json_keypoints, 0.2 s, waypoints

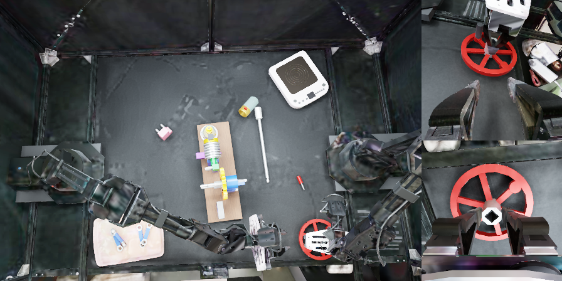R -241 -314 39, 3 -1 -100, 7 100 -1, 26. L -236 -191 77, -2 -93 -38, -97 -7 22, 32. Camera -158 24 1053, 23 -1 -97, -4 -100 0
{"right": {"points": [-244.6, -312.0, 158.5, -243.0, -336.6, 38.8, -239.7, -290.8, 38.2]}, "left": {"points": [-234.2, -80.0, 122.7, -261.7, -192.8, 82.9, -211.1, -189.2, 71.6]}}

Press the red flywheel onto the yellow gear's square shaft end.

{"right": {"points": [-226.8, -335.8, 211.3, -248.6, -333.5, 92.9, -247.9, -313.6, 94.8]}, "left": {"points": [-211.5, -48.4, 219.0, -238.6, -161.8, 180.9, -189.7, -158.1, 168.8]}}
